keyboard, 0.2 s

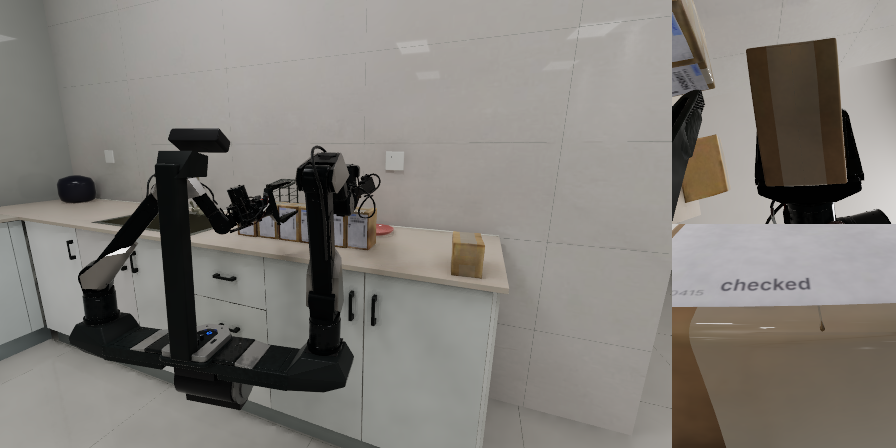R 13 131 1113, -7 -7 99, 33 94 9, 86. L -158 169 1149, 80 -26 54, -19 -96 -20, 105. Camera 371, 0 22 97, 100 0 0

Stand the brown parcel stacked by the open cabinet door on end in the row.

R> a10 f3 w2 j1 x24 L> d4 w1 k1 l1
